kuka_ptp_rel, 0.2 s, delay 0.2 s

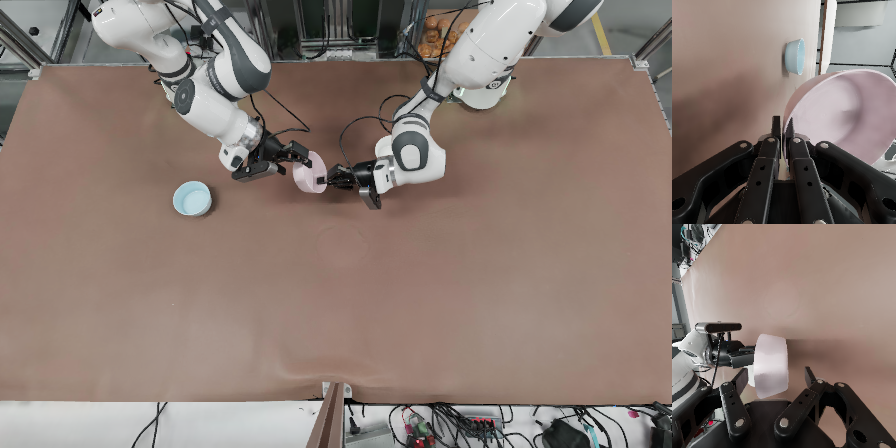R joints 34 4 8 -134 51 151 2, 400 -98 205, 1 52 -85, -4 -85 -52, 87. L joints -24 33 -20 -119 -113 134 66, 401 -37 129, -2 -95 -32, -1 -32 95, 5. Camera 855 32 1036, -33 -3 -94, 0 100 -3

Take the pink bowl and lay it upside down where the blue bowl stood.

R: PTP_REL {A1 -0.08, A2 -0.10, A3 0.01, A4 -0.11, A5 0.62, A6 -0.06, A7 -0.55}
R: GRIP(43.5)
L: PTP_REL {A1 -0.03, A2 0.08, A3 0.06, A4 0.09, A5 0.02, A6 -0.09, A7 -0.09}
L: GRIP(0.0)
